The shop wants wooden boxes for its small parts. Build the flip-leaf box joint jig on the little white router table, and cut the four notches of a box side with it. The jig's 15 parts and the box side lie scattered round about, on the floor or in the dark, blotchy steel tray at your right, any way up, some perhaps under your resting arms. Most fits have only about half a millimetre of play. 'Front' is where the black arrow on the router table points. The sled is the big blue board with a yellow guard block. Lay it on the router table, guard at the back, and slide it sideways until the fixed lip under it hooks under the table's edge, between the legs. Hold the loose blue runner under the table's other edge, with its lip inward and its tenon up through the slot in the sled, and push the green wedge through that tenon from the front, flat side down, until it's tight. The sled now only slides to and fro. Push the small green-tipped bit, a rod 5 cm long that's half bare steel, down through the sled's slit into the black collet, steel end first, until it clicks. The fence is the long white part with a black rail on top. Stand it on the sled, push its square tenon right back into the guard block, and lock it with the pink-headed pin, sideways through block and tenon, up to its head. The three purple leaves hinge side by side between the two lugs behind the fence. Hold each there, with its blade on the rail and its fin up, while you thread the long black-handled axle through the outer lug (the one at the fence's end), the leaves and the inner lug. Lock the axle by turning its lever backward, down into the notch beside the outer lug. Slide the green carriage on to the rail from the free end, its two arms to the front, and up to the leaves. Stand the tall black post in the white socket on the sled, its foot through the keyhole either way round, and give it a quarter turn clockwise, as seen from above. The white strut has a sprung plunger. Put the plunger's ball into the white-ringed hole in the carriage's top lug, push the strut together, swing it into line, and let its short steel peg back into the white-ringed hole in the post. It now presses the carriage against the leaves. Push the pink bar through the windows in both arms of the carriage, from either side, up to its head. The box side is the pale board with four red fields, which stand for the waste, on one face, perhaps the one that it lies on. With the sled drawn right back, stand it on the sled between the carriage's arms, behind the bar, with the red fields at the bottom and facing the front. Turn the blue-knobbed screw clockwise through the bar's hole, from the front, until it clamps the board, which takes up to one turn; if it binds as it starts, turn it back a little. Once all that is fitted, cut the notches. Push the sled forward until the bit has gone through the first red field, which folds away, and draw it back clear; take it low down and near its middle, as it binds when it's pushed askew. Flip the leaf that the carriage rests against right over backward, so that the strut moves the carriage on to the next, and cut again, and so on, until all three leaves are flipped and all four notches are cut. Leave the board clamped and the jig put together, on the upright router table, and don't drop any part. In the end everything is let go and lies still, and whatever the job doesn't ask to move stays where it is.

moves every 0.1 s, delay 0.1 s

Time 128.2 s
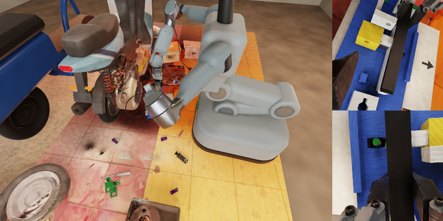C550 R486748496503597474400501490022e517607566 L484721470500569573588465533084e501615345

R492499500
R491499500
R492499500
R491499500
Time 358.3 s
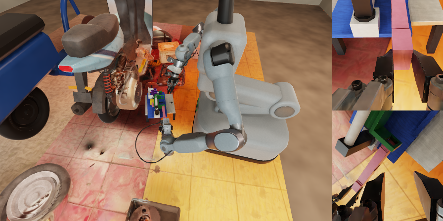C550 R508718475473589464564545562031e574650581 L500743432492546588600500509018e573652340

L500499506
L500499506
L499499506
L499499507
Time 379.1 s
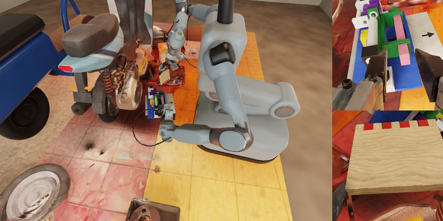C550 R494696502468593518440495420098e528605576 L499719443490541591598517503028e575645335

R481515460508470505490
R484518463505470506490
R495524469502471507490e485491480
R501527474498471509490e493493490
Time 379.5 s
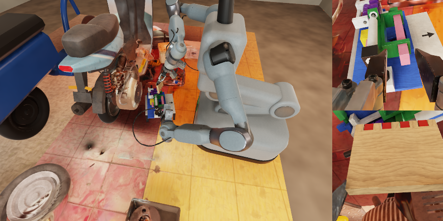C550 R486703484452587507480497402098e515601563 L499719443490541591598517503028e575645335

R509527487497476508490
R514526495496482505490
R512527499498490502490
R508526503e505524505
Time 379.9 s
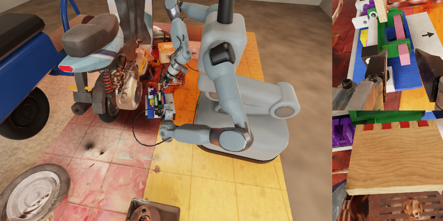C550 R489713480444582488508491401098e515602563 L499719443490541591598517503028e575645335

R502519501e506525506
R501514501
R500506499
hold
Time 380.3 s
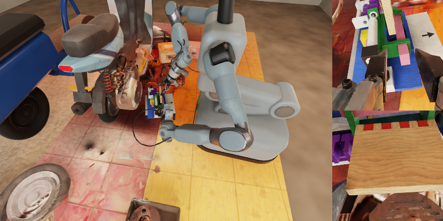C550 R489719481444582488508492401098e516608564 L499719443490541591598517503028e575645335

hold
hold
R498502499
R496504500499500500490
R495504501e507506508
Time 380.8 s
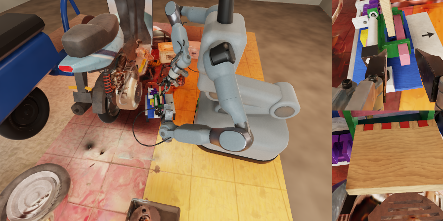C550 R488719480444582487508491401098e517609564 L499719443490541591598517503028e575645335

R498503502e508507509
R499503500499500499490
R499503499
R498504501
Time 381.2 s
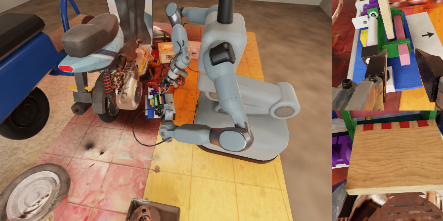C550 R488721480445582487508490401098e518611566 L499719443490541591598517503028e575645335

R499504501
R500503502e505507505
R501502504e506506506
R500501503501500500490
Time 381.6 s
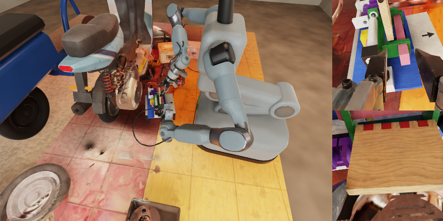C550 R488722481445583487508490401098e519613567 L499719443490541591598517503028e575645335

R499500500502500501490
R499500500503500501490
R499501500503500500490
R499501500503500500490
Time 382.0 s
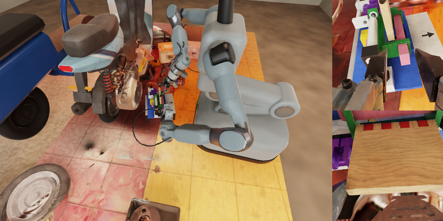C550 R488722481445583489509493401098e518614565 L499719443490541591598517503028e575645335

R499501499503501501490
R499502499503501501490e497509494
R499503499503500500490e498508495
R499504499503500500490
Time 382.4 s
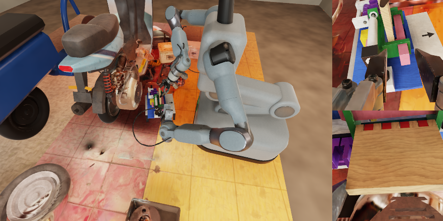C550 R488723480444583492509497400098e516616563 L499719443490541591598517503028e575645335

R499504499
R500505499
R500505499501500500490
R500506499
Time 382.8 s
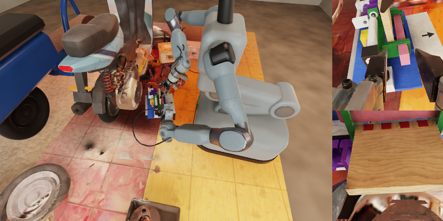C550 R488725480444583494509499400098e515618561 L499719443490541591598517503028e575645335

R500506499
R500505500
R501502500
hold
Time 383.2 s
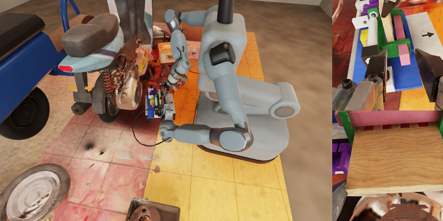C550 R488727480444583495509499400098e515619560 L499719443490541591598517503028e575645335

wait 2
R500503500
R500505499
R499505500
R499505500
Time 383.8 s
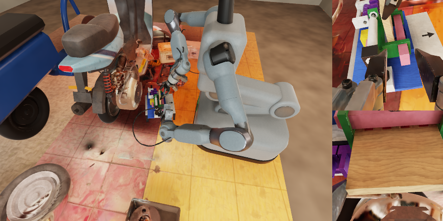C550 R488728480444583495509499400098e515620559 L499719443490541591598517503028e575645335

R499506499
R499506500
R499506500
R499506499
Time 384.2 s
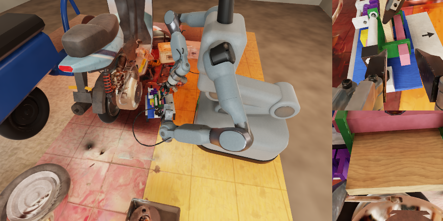C550 R487730480444583495509499400098e515621559 L499719443490541591598517503028e575645335

R500505499
R499505499e504507502
R499506499e504508502
R499504500
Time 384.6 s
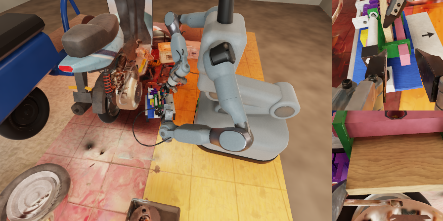C550 R487733480444583495509500400098e516623559 L499719443490541591598517503028e575645335

R498504499
R498505499
R499504499
R499505499
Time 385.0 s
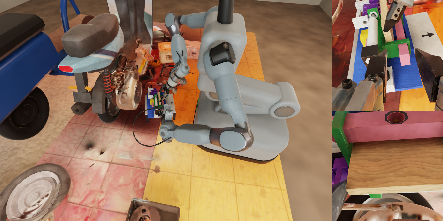C550 R487734479444583495508499400098e516624559 L499719443490541591598517503028e575645335

R499506499
R499505499
R499505499
R499506499e504507502
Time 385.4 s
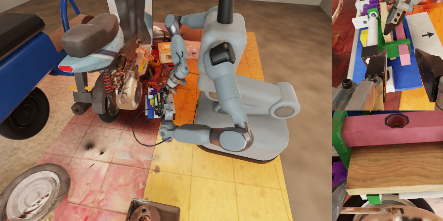C550 R487736479444583495509500400098e516626558 L499719443490541591598517503028e575645335

R500505499e504507502
R500503500
R499502499
R498502499
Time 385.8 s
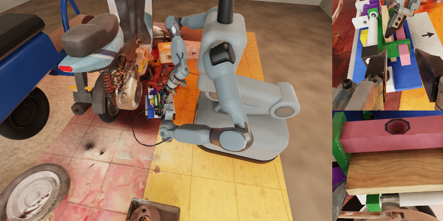C550 R487738479444583495509499400098e517627559 L499719443490541591598517503028e575645335

R498502499
R498502499
R499503499
R500500500
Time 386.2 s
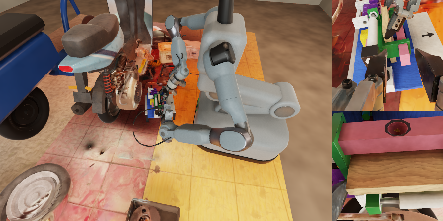C550 R486739479444583495509499400098e517628558 L499719443490541591598517503028e575645335

hold
R500499500
hold
R501499500500500500514
hold
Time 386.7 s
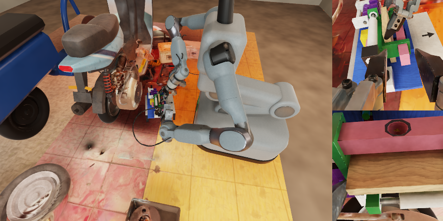C550 R486739479444583495509499400098e517628558 L499719443490541591598517503028e575645335

hold
hold
hold
hold
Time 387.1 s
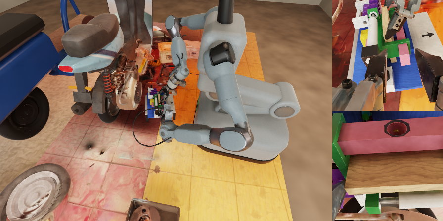C550 R487738479444583495509499400101e518627559 L499719443490541591598517503028e575645335

R511491502
R522483503
R535477513500497497500
R541473525501494494500
R538480541502493494500
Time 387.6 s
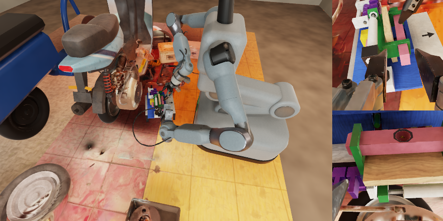C550 R498730486447584494512500401101e522621567 L499719443490541591598517503028e575645335

R534490549501493494500
R531499558502495494500
R527501559502496495500
R526504560502497496500
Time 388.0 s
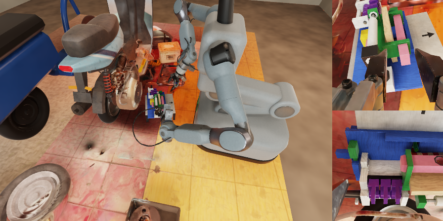C550 R510727507454588491521500402101e539605583 L499719443490541591598517503028e575645335

R524506561502497496500
R524508562501497496500
R521509564502497496500
R520512566503498496500
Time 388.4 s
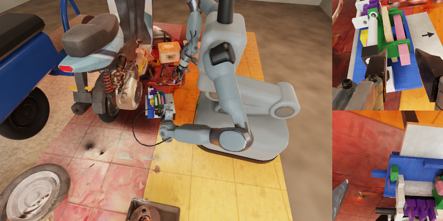C550 R520730533460591488527500404101e564591594 L499719443490541591598517503028e575645335

R518512565502498497500
R518515566502498496500
R518516567503498496500
R516518568504497496500e512490499
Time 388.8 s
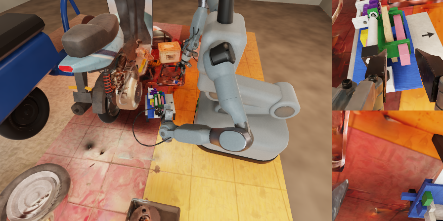C550 R527735554464593488531499405101e576585596 L499719443490541591598517503028e575645335

R517520567503496496500e506496500
R515525565503496495500
R513529564504495494500
R504532545503495495500
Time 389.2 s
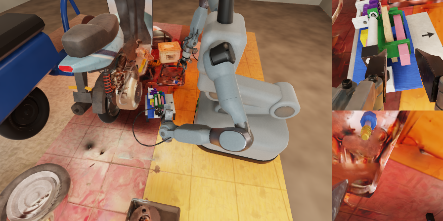C550 R534745577472595488538499408101e576586596 L499719443490541591598517503028e575645335

R498533528503495496500
R496526511502497498500e485523500
R496520504e490518500
R498511501
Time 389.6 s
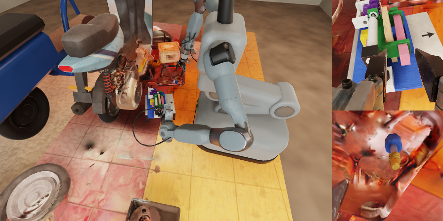C550 R533755583476596489542500409101e571593596 L499719443490541591598517503028e575645335

R499503501
R499500502
hold
hold
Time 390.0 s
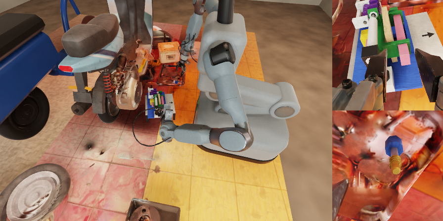C550 R533756583476596489542500409101e569595596 L499719443490541591598517503028e575645335

hold
R496511500499500500460
R493520499499500500460
R492521499500499499460
R495513500501500499460
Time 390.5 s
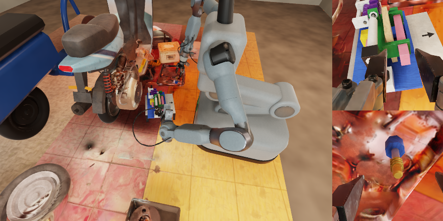C550 R531762583476596488542499409060e565599595 L499719443490541591598517503028e575645335

R496510500500500500471
R497511499500500500483
R497511499500500500495
R497509499
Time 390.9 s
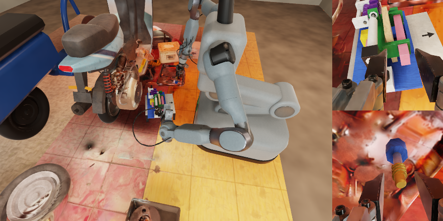C550 R529766582476596488542499409032e561603594 L499719443490541591598517503028e575645335

R498507500
R498506500
R497506499
R497507499
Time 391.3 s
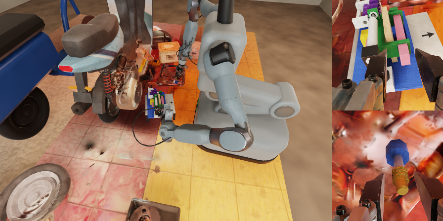C550 R529769582476596488542499409032e559606594 L499719443490541591598517503028e575645335

R497505499
R498502500
hold
hold
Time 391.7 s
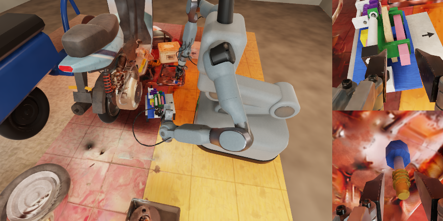C550 R528770582476596488542499409032e558607593 L499719443490541591598517503028e575645335

hold
R499500500500500500469
R500500500500500500469
R500500500500500500480
R500500500500500500485
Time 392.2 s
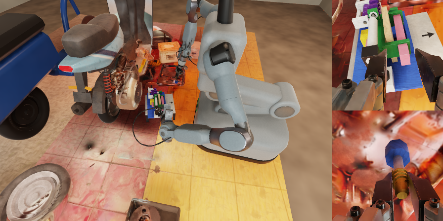C550 R528770582476596488542499409016e558606593 L499719443490541591598517503028e575645335

R500500500500500500485
R500500500500500500485
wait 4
R500486500 L503499500502497497516
R500472500 L507498500503494494516
R500456491 L515496501503493493512
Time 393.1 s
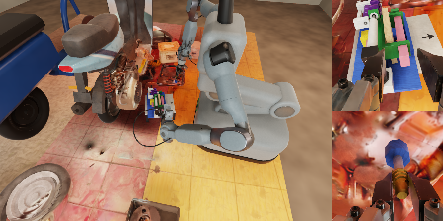C550 R528765583476596489542500409016e562601594 L500718443488539591599513507041e578644335

R500447481 L519493501503493493500
R496451460495492501490 L522492502503494493500
R495460445490484501490 L522492502503495494500
R496467440488480500490 L522492502503495495500
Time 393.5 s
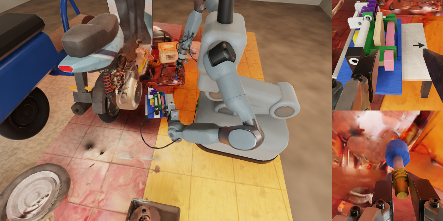C550 R526746570477595480552495415016e569588596 L508715443484537592599504516044e586639335

R496471442489478499490 L522493502502494495500
R495473441489479500490 L522493504502494495500
R495474441489480500490e484492495 L522492505502495495500
R495476439489481500490e481494494 L521493506503495494500
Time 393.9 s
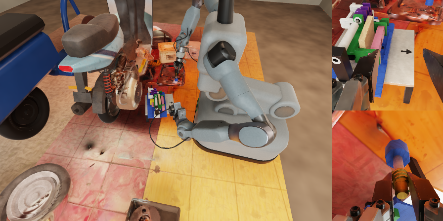C550 R525735547488591460575482436016e564582593 L516713444479535591597496524044e594634336

R492476439490481501490 L521494507503494494500
R495478438490481500490 L519496511503493493500
R496478438490481500490 L518497514503493493500
R496479438490481500490 L509500517503494494500
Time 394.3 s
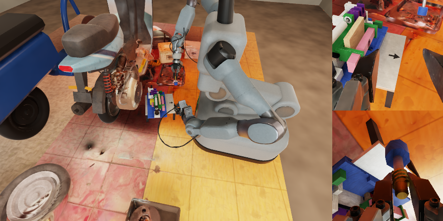C550 R521726522500584446589476462016e552581589 L523711448474534590594487532044e601631339

R496479438490481500490 L503503520503494494500
R496480438489480500490 L497503518502496497500
R495481439489480500490 L497503515
R493482441488478500490 L496503510
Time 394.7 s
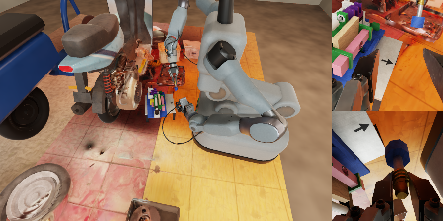C550 R520717496517575436596472492016e536583580 L524712455471533590591481537044e605634342

R493482441487476500490 L498503507
R491484442490481501490 L499502503
R491485443493485501490
R496490466496492500490
